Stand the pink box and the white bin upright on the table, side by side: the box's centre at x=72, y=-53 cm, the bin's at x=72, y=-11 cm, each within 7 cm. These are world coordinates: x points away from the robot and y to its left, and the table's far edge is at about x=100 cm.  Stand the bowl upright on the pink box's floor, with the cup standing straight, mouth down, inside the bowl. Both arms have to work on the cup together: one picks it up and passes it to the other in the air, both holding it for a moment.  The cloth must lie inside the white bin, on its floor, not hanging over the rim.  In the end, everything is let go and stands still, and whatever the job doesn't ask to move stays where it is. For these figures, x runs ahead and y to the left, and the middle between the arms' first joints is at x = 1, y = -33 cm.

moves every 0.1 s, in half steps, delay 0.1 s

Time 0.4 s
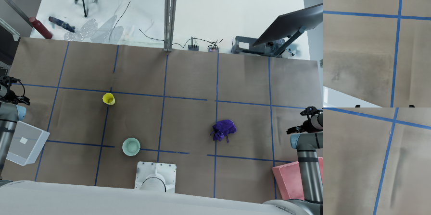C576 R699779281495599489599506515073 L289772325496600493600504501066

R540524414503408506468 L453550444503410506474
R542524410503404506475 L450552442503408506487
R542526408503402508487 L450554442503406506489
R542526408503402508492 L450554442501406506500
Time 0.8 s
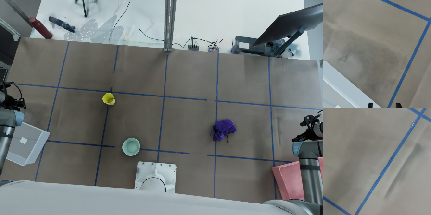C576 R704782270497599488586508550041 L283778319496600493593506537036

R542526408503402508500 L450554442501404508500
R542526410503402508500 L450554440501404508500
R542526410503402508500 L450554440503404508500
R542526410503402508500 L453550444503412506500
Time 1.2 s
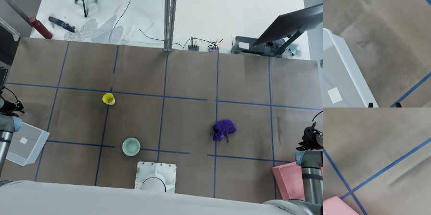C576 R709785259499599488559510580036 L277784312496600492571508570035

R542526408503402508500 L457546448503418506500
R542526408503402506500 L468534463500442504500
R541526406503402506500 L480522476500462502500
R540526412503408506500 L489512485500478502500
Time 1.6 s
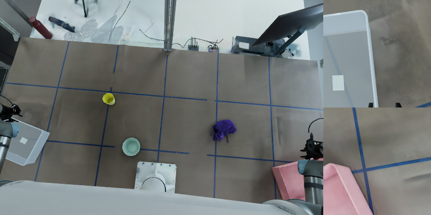C576 R714788248501599489521511597036 L272790306496600492543509590035

R539524418503414506500 L493506493500490500500
R529518441502438504500 L498504496
R518512460500458504500 L498502498
R510506479500478502500
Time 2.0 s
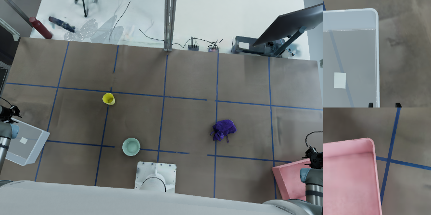C576 R718791239502600491486510599036 L271791305497600492538509592035

R505502489500488500500
R501502494
hold
hold
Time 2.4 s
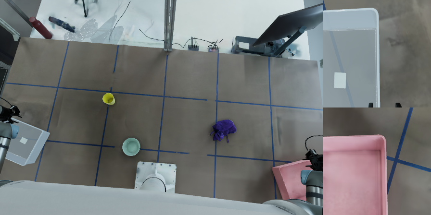C576 R719791237502600491479509597036 L271791305497600492537509592035

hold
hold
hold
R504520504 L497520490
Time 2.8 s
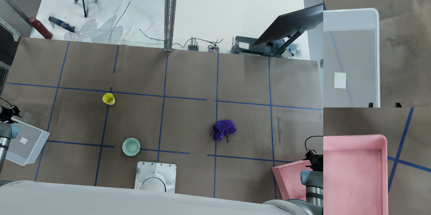C576 R719792236502600491479510597036 L271791305497600492537509592035

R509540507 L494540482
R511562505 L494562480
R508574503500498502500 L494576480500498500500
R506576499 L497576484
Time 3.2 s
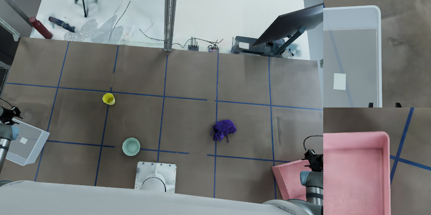C576 R720796237503600491478510597036 L270795303497600492537509592035

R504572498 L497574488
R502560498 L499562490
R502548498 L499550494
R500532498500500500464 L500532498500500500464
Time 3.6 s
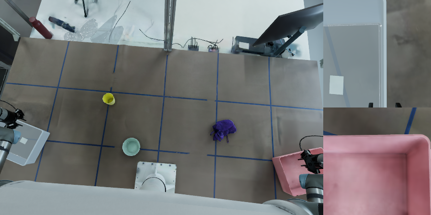C576 R720804237502600491478509597036 L270803302497600492537509593035

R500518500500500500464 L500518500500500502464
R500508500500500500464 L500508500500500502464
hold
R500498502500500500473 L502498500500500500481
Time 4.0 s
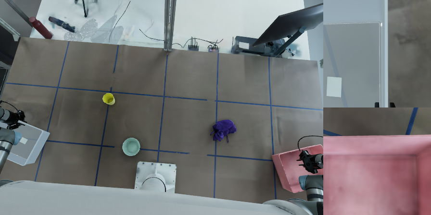C576 R720807236502600491478509597020 L270806301497600492536509593012

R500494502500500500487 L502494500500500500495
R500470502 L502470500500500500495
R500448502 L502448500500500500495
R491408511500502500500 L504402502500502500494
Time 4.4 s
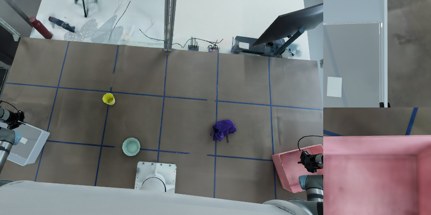C576 R720806236502600491477510597000 L270805301497600492536509593005

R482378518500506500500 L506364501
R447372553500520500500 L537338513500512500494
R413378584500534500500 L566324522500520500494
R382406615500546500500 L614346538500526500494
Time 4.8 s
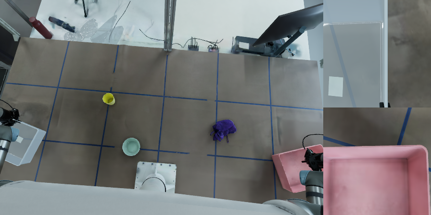C576 R718794239502600490480510598000 L271791302496600492538509592005

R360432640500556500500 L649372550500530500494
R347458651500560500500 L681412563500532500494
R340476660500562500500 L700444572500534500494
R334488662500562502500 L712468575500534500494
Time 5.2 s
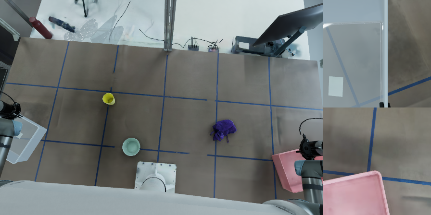C576 R703784255500600490502510600000 L287775308496600492548509587005

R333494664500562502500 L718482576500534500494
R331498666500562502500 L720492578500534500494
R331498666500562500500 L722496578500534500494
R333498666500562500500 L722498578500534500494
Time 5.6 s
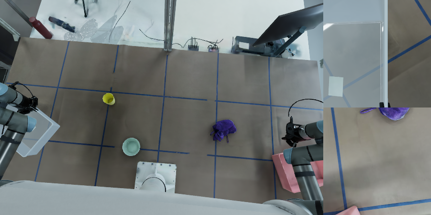C576 R683783275497600491527510596000 L312772317494600492560509579005

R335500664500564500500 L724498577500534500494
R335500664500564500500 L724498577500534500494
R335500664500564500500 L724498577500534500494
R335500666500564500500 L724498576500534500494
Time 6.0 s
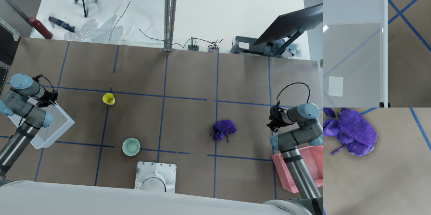C576 R663783295495600492551510585000 L339772327493600493571509570005

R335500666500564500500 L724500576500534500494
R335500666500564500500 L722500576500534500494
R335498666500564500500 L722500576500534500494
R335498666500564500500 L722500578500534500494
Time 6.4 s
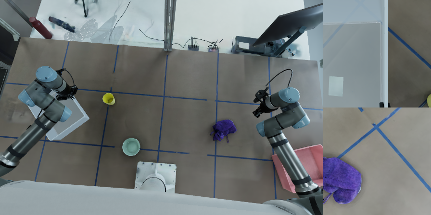C576 R644784315493600493572509569000 L366772337493600494580509559005

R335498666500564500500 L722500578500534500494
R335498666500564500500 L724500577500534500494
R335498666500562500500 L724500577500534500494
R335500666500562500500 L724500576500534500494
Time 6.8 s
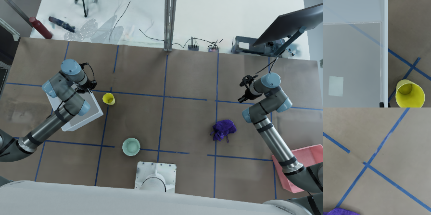C576 R624784335492600495588509547000 L392772346492600495588509547005

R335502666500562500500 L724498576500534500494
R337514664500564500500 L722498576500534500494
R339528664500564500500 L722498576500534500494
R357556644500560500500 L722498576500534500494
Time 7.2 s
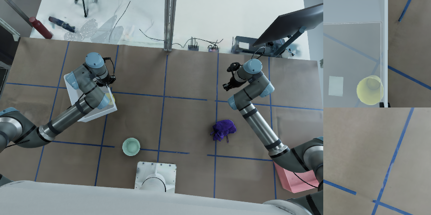C576 R605785355491600498597509522000 L418772356491600496593509534005

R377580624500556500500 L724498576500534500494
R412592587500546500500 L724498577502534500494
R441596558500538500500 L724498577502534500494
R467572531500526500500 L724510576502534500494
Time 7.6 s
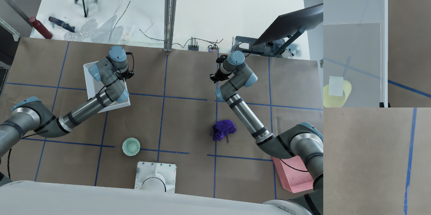C576 R590793370491600500600509499000 L445773366491600498597509521005

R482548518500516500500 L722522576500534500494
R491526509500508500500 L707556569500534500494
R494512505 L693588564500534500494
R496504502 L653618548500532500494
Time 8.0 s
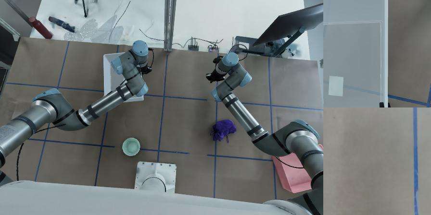C576 R587800373491600501599509491000 L471776375491600499599509507005

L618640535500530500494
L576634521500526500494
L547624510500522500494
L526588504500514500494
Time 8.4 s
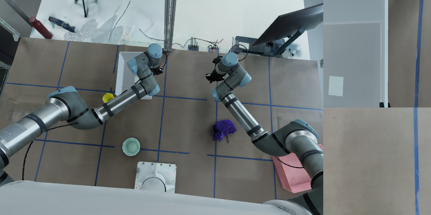C576 R586801373491600501599509490000 L486791381490600500599510495005

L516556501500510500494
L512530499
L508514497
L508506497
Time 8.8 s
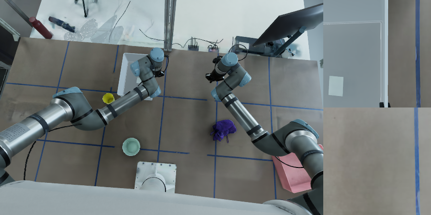C576 R586801373491600501599509490000 L488800381490600501599510490005

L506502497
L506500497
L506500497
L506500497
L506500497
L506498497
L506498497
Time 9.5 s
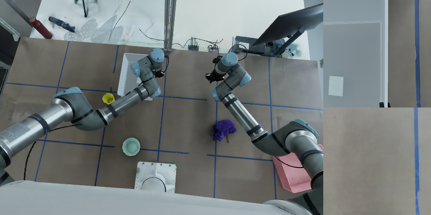C576 R586801373491600501599509490000 L488800381490600501599510490005

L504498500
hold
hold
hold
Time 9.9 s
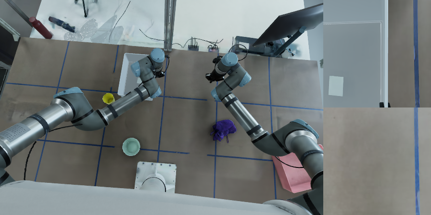C576 R586801373491600501599509490000 L488800381490600501599510489005

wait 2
R528498477500490500514 L500512500
R554496455500480500508 L500524500
R593492421500464500517 L500530500
R625490396500452500517 L500534500
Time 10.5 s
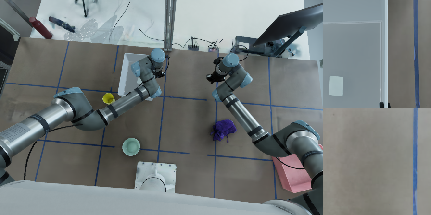C576 R589801371491600500599509494003 L488801381490600501599510489005

R649488376500442500518 L500526500500498500524
R664486362500436500514 L500518500500498500524
R671486355500432500521 L500512500500500500524
R675484351500432500517 L500508498500500500524
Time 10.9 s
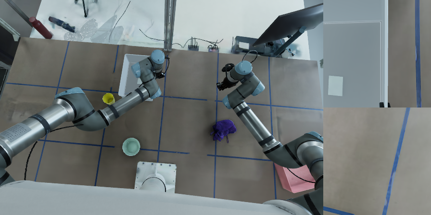C576 R606800357491600498598509516019 L489804381491600501599510490012

R675484349500430502514 L502480498500500500511
R675484349500430502511 L504454498
R675484349500430502506 L484418483500502500500
R675484349500430500500 L459394474500504500500
